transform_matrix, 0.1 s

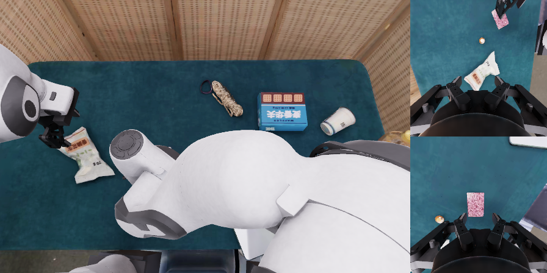R 272 164 67, -7 1 -100, -87 -48 6, 66. L 393 398 201, 0 -2 -100, -100 -1 0, 85. Camera 133 -20 868, 37 5 -93, 9 -100 -2
right matrix: 0.480 -0.874 -0.075 0.272 -0.876 -0.483 0.015 0.164 -0.049 0.059 -0.997 0.067; gripper: 0.066
left matrix: 0.009 -1.000 -0.003 0.393 -1.000 -0.009 -0.019 0.398 0.019 0.003 -1.000 0.201; gripper: 0.085

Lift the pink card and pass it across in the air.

right matrix: 0.480 -0.875 -0.066 0.273 -0.876 -0.482 0.017 0.168 -0.046 0.050 -0.998 0.051
left matrix: 0.009 -1.000 -0.002 0.393 -1.000 -0.009 -0.019 0.398 0.019 0.002 -1.000 0.201
